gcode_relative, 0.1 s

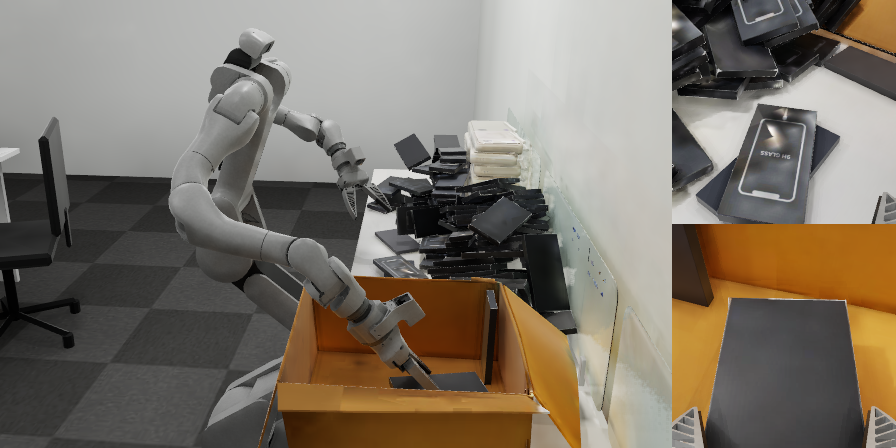R 342 -504 79, 62 20 -76, 34 -94 3, 97. L 124 327 165, 51 -61 -60, -77 -64 0, 119. Base. Camera 340 -1847 923, -14 93 -34, 99 15 0

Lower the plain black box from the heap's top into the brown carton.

T1 G91 G1 X-0.7 Y0.3 Z-7.4 A0.0 B0.5 C0.0 S92.5
T2 G91 G1 X0.0 Y0.0 Z0.0 A0.0 B0.0 C0.0 S120.0
